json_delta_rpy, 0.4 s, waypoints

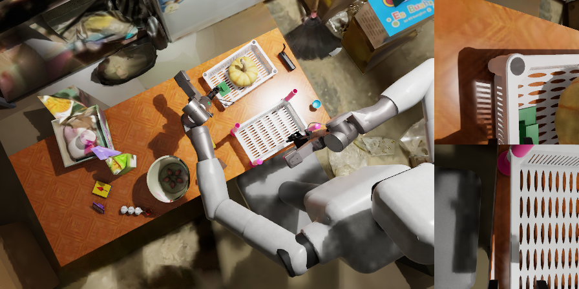R 240 11 122, 13 31 -94, 99 7 16, 35. L 586 169 46, 37 -48 -80, 11 -83 55, 23. Camera 280 312 1258, 8 -4 -100, -46 -89 0

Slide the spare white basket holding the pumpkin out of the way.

{"right": {"position": {"x": -0.2, "y": -0.2, "z": -0.2}}, "left": {"position": {"x": 0.0, "y": -0.9, "z": 0.0}, "rotation": {"roll": 0.2, "pitch": -0.1, "yaw": 0.2}, "grip": 0.00}}
